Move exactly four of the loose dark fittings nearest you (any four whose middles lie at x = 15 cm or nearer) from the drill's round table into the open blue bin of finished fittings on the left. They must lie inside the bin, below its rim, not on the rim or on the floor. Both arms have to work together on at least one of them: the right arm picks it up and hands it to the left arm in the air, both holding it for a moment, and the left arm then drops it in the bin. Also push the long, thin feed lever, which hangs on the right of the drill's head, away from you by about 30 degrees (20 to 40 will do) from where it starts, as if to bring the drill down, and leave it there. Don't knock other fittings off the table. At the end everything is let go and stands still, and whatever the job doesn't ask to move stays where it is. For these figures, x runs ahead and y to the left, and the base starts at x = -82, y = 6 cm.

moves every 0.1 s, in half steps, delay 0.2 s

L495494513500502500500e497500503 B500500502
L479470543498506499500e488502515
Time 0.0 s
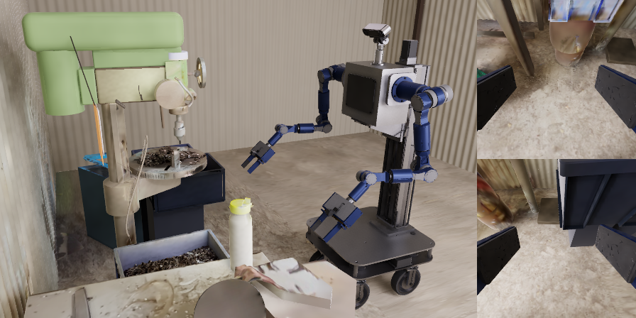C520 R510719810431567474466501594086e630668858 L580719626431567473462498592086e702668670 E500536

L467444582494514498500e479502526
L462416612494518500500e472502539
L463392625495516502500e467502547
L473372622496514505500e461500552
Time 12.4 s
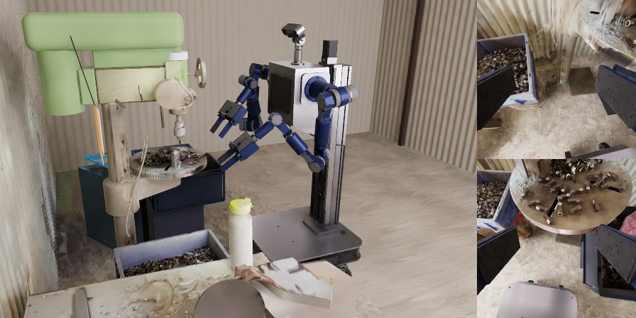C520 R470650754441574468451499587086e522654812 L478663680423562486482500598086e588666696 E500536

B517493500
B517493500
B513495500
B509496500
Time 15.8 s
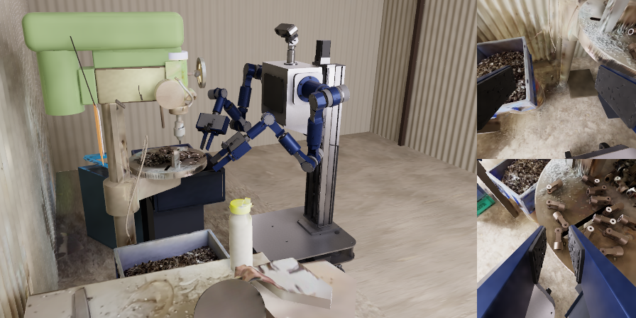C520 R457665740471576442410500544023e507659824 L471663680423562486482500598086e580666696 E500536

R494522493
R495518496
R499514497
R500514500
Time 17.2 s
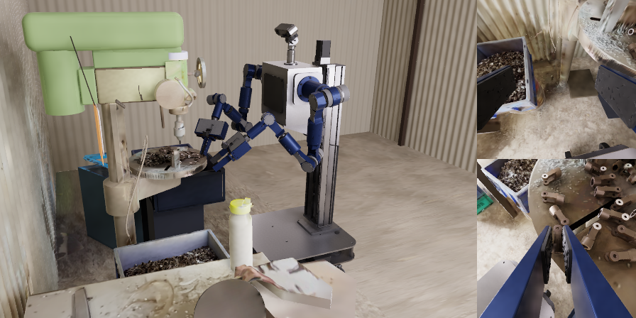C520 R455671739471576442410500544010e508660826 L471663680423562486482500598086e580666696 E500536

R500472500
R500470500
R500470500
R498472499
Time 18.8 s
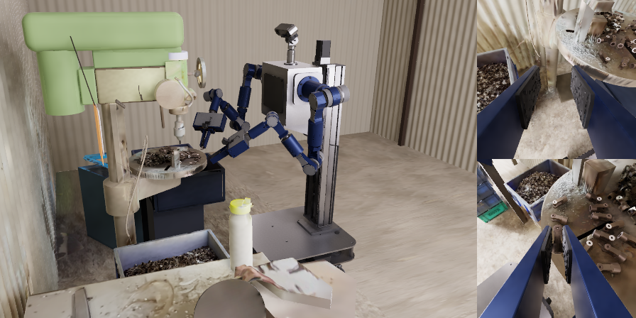C520 R455661738477570432406503535010e505659827 L470658685418557503500495600032e581667690 E500536

R501498498487486499490 L494490526505524510500
R501498498485486499490 L494494526506526511500
R500500500485486501490 L493496525506528511500
R501500498485486501490 L494498526505528508500
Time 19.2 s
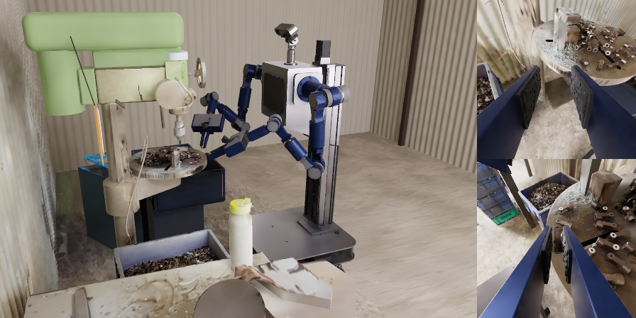C520 R455660738485561422403506523010e506661832 L468655691415548523522491597031e584668679 E500536

R501498498485486499490 L494498526506526511500
R500498500485486499490 L494500528506526511500
R500498500485486501490 L494502528506528511500
R501498498483484500490 L493504523506528511500
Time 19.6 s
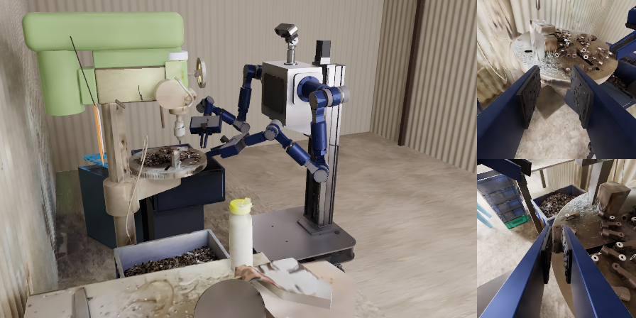C520 R456659737494553415401507512010e506663836 L467654696418540541540490591031e587667668 E500536

R499498497483484500490 L493504523506526511500
R498500499485486499490 L496504526506526511500
R501498498485486499490 L494502526507526509500
R501496498485486501490 L494502526507528509500
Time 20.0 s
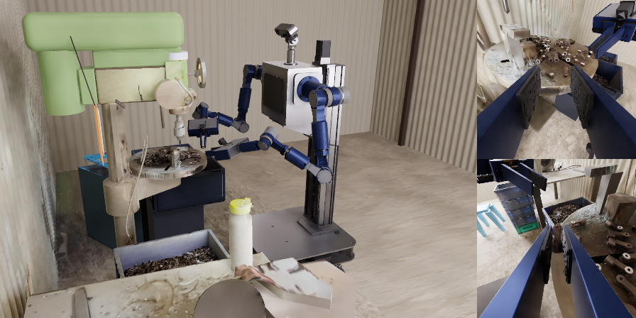C520 R456659737505541409400508497010e505663839 L465656703427530561562491578031e587663653 E500536

R501496498485486501490 L495502524506526511500
R501498498485486499490 L493500523507524509500
R500498500485486499490 L492500527505524508500
R500498500485486501490 L492498527505524508500
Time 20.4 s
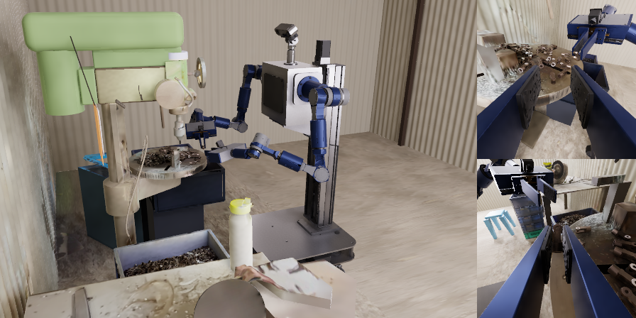C520 R456659737514531406401507487010e503663840 L464657708437522575575493565031e582659645 E500536

R501498498487488501490 L494498526507522509500
R499496497489488500490 L495498524507520509500
R500498500494492500490 L496498516503512503500
R500498500494494500490 L495496513503510503500
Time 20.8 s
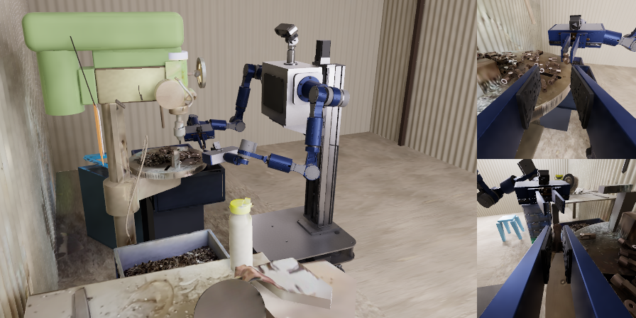C520 R456659736524521405403504477010e500661839 L463658713450516585586496551031e572657646 E500536

R501498498492492499490 L495500518504514506500
R501498498492494499490 L495500518503512503500
R501498498494494500490 L496498516501508503500
R500500500494494500490 L497498514501506503500
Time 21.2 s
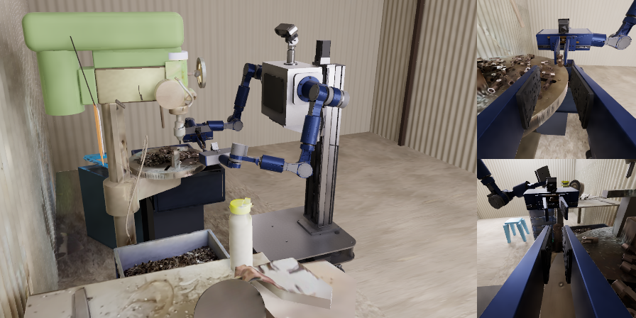C520 R456659736530515406405503470010e496659837 L462658717460511591591498541031e565655648 E500536

R498498499494494500490 L495500513
R501498498496494500490 L496500511501502503500
L498500510
L498500510
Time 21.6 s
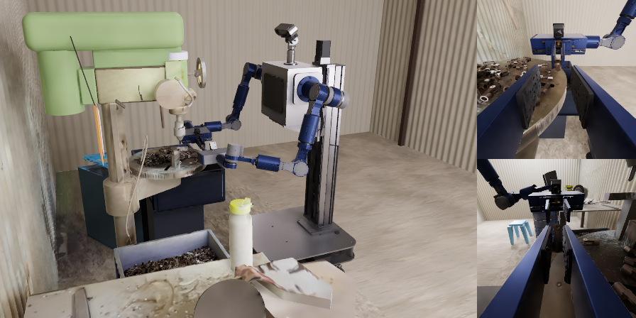C520 R456659737534511407406501466010e494658837 L461658720463510592593499537031e561654650 E500536

L496500509
R500500500498498499490 L497500507
L499500508
R498500499 L497500507
